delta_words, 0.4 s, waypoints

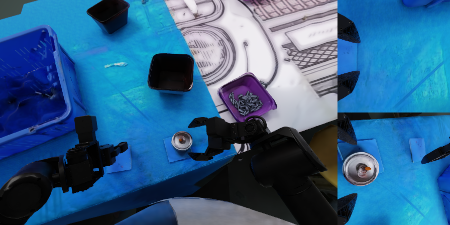R 37 599 94, -70 71 4, 6 1 100, 92. L -245 611 79, -5 93 36, 99 0 13, 56. Camera 649, -5 94 33, 100 6 0

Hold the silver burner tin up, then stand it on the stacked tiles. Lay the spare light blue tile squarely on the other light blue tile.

R left 16 down 16 away 1 tipaway 0 L left 3 down 19 away 13 tipnear 1 close 1
